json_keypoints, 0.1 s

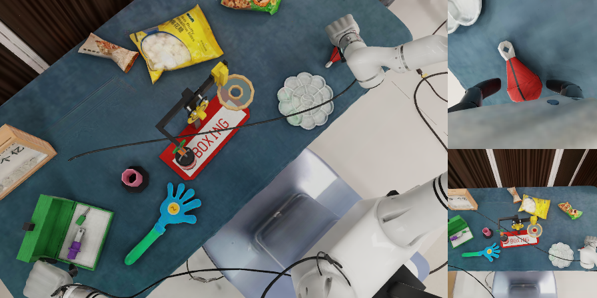R 368 -447 22, -34 -1 -94, 83 -48 -30, 59, tips -1 91 129, -12 142 148, -18 69 92, -34 75 80, -51 77 69. L 452 531 76, 26 -20 -95, 87 46 14, 33, tips -1 96 121, 17 126 146, 20 69 88, 37 74 78, 53 77 69. Camera 256 158 1052, 13 -14 -98, -69 -73 1
{"right": {"points": [408.8, -446.3, 134.6, 335.0, -428.3, 33.6, 400.2, -466.3, 10.1], "thumb": [-0.7, 90.8, 129.4], "index": [-12.1, 141.9, 148.0], "middle": [-17.9, 69.4, 92.4], "ring": [-34.3, 74.7, 80.4], "little": [-50.5, 76.9, 69.1]}, "left": {"points": [421.4, 554.6, 189.4, 475.0, 543.0, 79.5, 429.1, 518.6, 72.2], "thumb": [-1.1, 95.8, 120.5], "index": [16.6, 125.6, 146.1], "middle": [20.5, 68.7, 87.6], "ring": [37.1, 74.0, 77.9], "little": [53.1, 77.5, 69.2]}}

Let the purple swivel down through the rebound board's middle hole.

{"right": {"points": [409.6, -446.1, 136.8, 332.5, -426.9, 36.5, 405.8, -469.8, 11.1], "index": [-12.0, 142.9, 147.9]}, "left": {"points": [427.6, 555.7, 166.4, 479.1, 539.5, 56.3, 434.9, 516.3, 50.5], "index": [16.6, 126.0, 146.2]}}
